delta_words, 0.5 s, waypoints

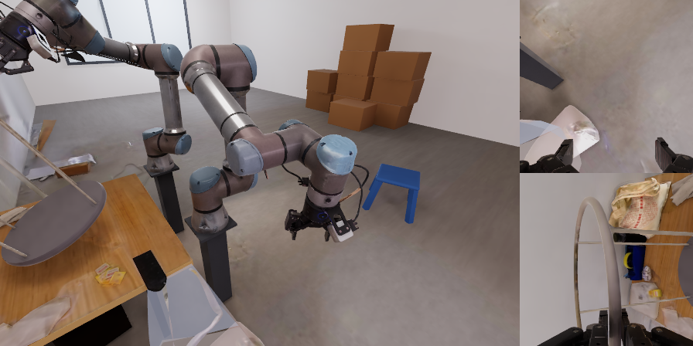R -707 70 645, -48 63 -61, 43 78 46, 15. L 141 489 491, -4 98 20, 100 5 -4, 87. Camera 1155, 0 49 87, 100 0 0

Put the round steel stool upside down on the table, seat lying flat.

R left 58 down 31 near 4 ccw 1 close 15 L right 0 tipaway 0 close 1
